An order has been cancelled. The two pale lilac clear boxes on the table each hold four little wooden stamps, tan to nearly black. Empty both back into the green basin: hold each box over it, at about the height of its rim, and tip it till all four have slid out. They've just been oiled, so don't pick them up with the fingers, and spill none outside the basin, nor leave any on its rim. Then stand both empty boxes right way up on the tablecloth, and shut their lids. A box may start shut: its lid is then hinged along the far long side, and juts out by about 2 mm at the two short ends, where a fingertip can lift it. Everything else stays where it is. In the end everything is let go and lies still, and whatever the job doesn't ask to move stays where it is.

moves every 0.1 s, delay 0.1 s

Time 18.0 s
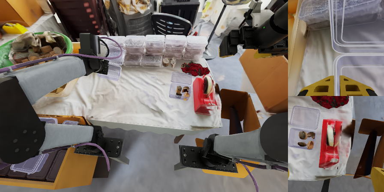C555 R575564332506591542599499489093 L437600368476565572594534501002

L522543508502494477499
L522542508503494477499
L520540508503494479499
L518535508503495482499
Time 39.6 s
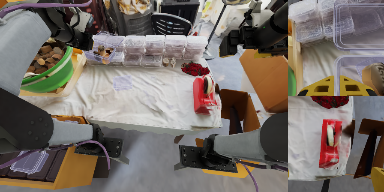C555 R575564332506591542599499489093 L435566367504569572594522474002

L477474503504513505499
L478473504505513505499
L478475504505513506499
L477476504505513506499
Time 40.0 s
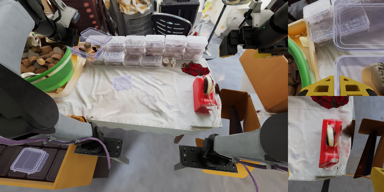C555 R575564332506591542599499489093 L421562369501569573591529471002

L476476505505513507499
L476476505505513507499
L477477506506514508499
L477477506506514508499
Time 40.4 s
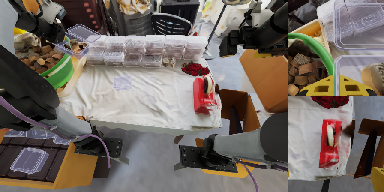C555 R575564332506591542599499489093 L407558371498567574587537469002

L477478507507514509499
L476477508507513509499
L476478508507513510499
L476478509508513511499
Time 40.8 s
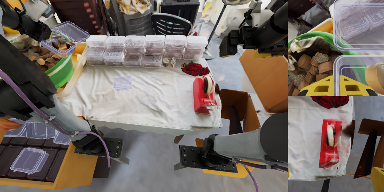C555 R575564332506591542599499489093 L394554373494565576582547466002

L475479509508513512499
L475479510509513513499
L473477512510514514499
L472476513511514516499
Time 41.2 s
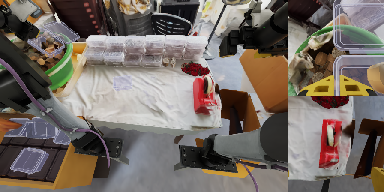C555 R575564332506591542599499489093 L381553375490562578574557464002

L471475514512514518499
L471476514513514519499
L471475515514514521499
L470474516515514522499
